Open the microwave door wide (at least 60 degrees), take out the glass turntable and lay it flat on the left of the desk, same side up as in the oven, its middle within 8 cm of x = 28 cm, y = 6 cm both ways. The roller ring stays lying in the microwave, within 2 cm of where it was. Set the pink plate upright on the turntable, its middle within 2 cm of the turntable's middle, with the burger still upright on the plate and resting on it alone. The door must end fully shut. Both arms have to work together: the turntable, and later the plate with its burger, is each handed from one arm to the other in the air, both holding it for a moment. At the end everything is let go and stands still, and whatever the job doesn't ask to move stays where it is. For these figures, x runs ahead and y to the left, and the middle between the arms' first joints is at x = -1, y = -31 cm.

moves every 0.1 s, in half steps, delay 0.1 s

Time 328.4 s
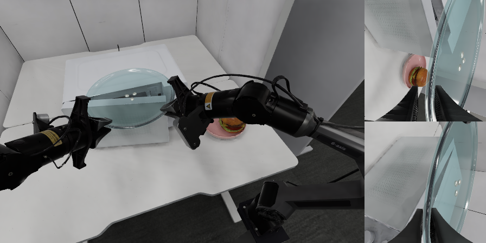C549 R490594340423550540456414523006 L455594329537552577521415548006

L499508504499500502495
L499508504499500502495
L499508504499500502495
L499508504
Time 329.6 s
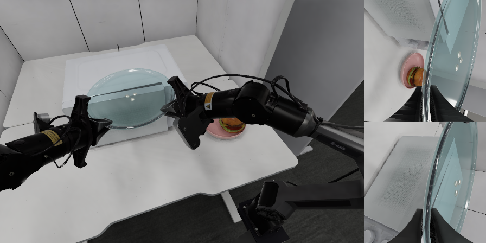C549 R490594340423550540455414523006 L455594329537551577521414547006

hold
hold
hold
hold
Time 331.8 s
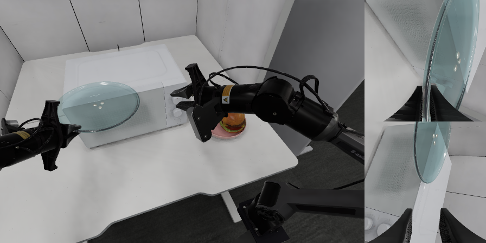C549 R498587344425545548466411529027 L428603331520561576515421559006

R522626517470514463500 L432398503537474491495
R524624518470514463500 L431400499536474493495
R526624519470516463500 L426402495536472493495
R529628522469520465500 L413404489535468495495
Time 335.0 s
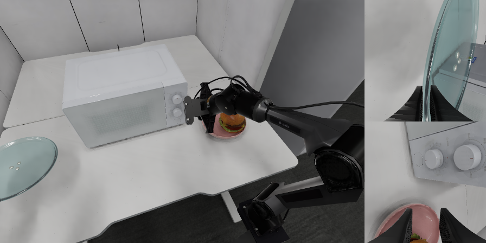C549 R516630374472578556490439579027 L372640297496561579495421561006

R575610476463524471500 L487534494512514502495
R568602471465520472500 L488516498513510500495
R569600468467520473500 L489518496513510500495
R574602467467520473500 L488526490511510499495
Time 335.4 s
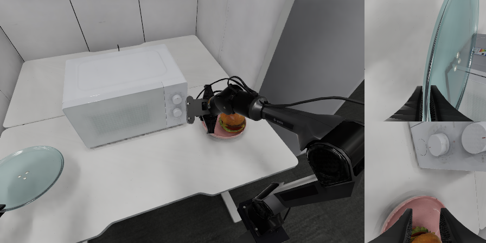C549 R519635376478581555496443582027 L372650293503562579500421562006

R579608469464524474500 L488540484508514501495
R572598466464520474500 L490522491510510501495
R573598462464522474500 L488528492508508501495
R577602462464524474500 L486534491508508501495
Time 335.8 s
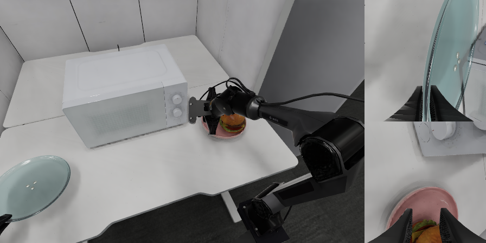C549 R523640378483583553502446584027 L372660290511562578505422562006

R582604461462524473500 L484538491506508500495
R585606458462526473500 L484536497506504502495
R586604454462526473500 L486526506506498502495
R583600451462526475500 L486516510506496500495
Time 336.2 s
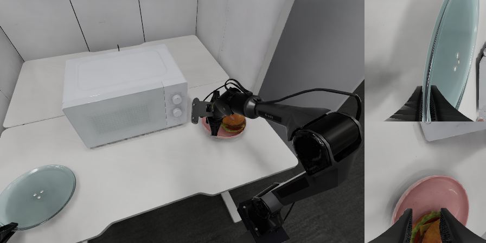C549 R529646380491586550510451587027 L372671286515564575510423564006

R573586450466520476500 L485498514509494499495
R567580448466516476500 L488496513507492498495
R565578447467516477500 L486496510504492499495
R566580445466516476500 L487498508503492499495
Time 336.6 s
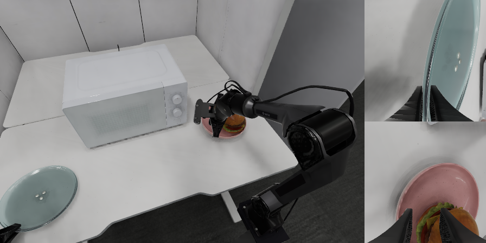C549 R533650380494588548515454587027 L372673287514562577510422562006

R566578444467516477500 L489500507503494499495
R564576443467514477500 L489502507501494498495
R564574443467514477500 L489502507501494498495
R564574443466514476500 L488504505499494497495
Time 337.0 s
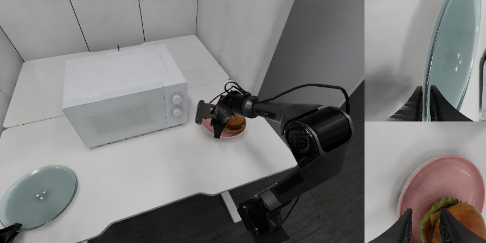C549 R535652381497589546519455587027 L372674288514562577510421561006

R561572442467512477500 L489502503498494499495
R555566440467510477500 L489500503498494499495
R553562439469508478500 L489500503498494499495
R551560441469508478500 L489498503498494499495
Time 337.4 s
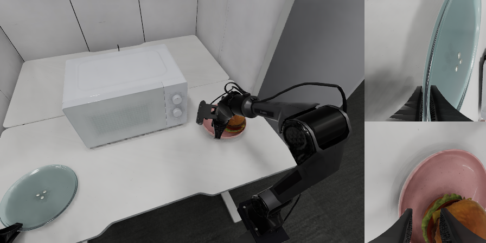C549 R536654381498589545521456587027 L372674288514561578510421560006

R551560441469508478500 L489498501498494499495
R551560441469508478500 L489498501496494499495
R547550446473508481500 L489498501496494499495
R536532459480506485500 L489498501498494499495
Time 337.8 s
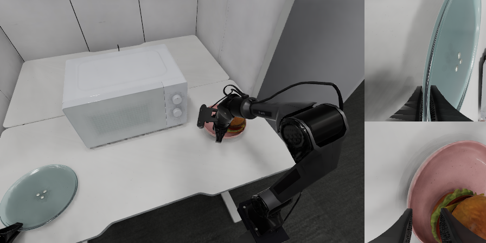C549 R540659376504592538520462590027 L372674289514561578509421560006

R522516476488504492500 L490498499
R513508485494502494500 L490500497
R506502494 L492500498
R503502497 L494500498
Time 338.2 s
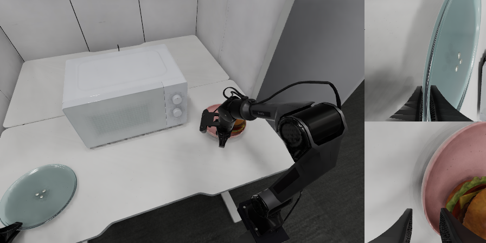C549 R543661374508594534520465592027 L371674289513561578508421561006

L495500496
L497500497
hold
hold
R499528510497500501500 L498502499497500501514
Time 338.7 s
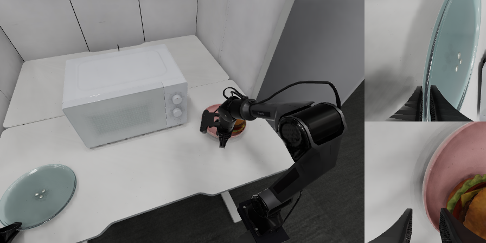C549 R543661373509594533520466592027 L371674289513561578508421561006

R502556521495500503500 L498504499496500501511
R499550523 L500502500496500501507
R499540523 L504500506496502501500
R500534521 L510502509494504500500
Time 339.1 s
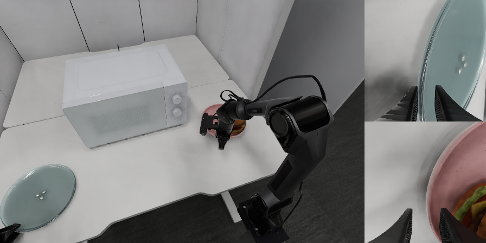C549 R543668375509595530520469593027 L369676287510566574507425566016

R502538521 L508498501496506499500
R503542522 L510492488
R501528517 L509480480505506497508
R501512511 L509476471507506498508
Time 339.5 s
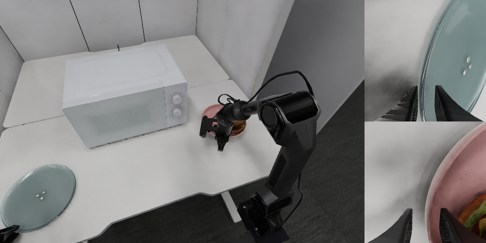C549 R544676378509595530520469593027 L368677285509570571507428569019

R500502506501500503473 L513454479503504499505
R498498506501500503473 L518436489499504497500
R498476506501500503488 L522418505493500496500
R496452505 L527408513491498495500
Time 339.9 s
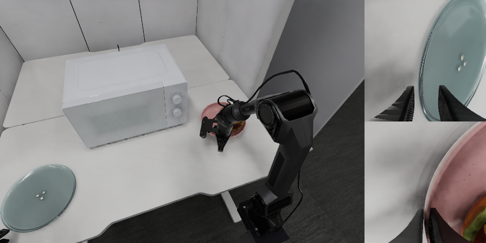C549 R544676378509595529520469593005 L367668281506572569508430571023

R498430506 L530404518487498494500
R496414513505500504500 L531402520487498494500
R492432518509500505496 L529436515490502493500
R491454520509500505496 L525470508496504492500
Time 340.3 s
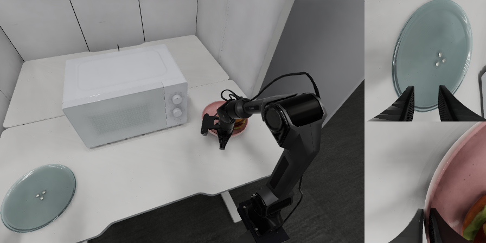C549 R544669376510596527520472594005 L368652283502577564504436577023

R492470518507500504496 L522496505498508493500
R492474518507500504496 L518502504499508496500
R492474518509500505496 L518502504499508496500
R492476518509500505496 L516500503501508496500
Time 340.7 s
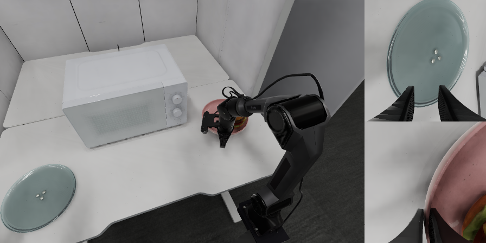C549 R544668376510596527520472594005 L369652283503577563503437577023

R493480517507500504496 L514500502501506496500
R494486513505500504496 L510500501
R498492506 L506502502
hold
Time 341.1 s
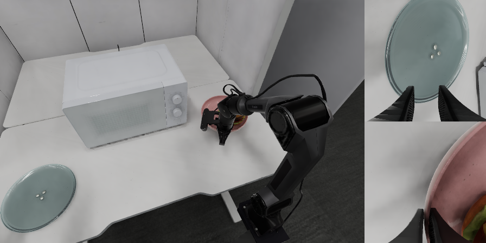C549 R543665378508595529521470593005 L370652283505577563504436577023

hold
hold
hold
R490500472500490500496 L519506514494506494500
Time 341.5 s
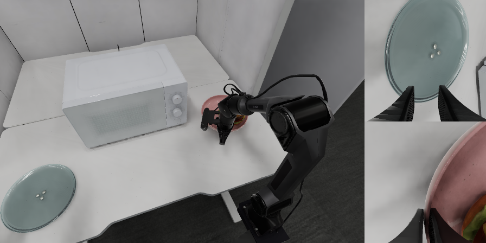C549 R544665378508595530521469593005 L371652284505577563505436577023

R483498442500482500496 L533508529487510488500
R481500429500478500496 L538510533483510486500
R478504419499472497496 L536508532479508487500
R476504417501468498496 L532506531477508493500
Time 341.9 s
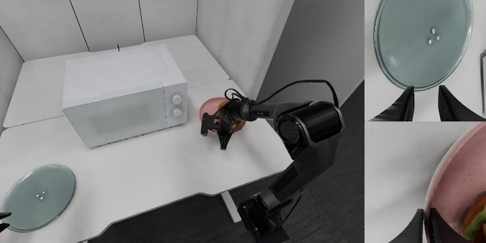C549 R541664369504595531512469594005 L378653289518580557507441581024

R476504423500470500496 L526506529478508495500
R474502423501464498496 L532504531478506497500
R471502421499460497496 L537504535475508500500
R476504438498468499496 L525502527480504502500
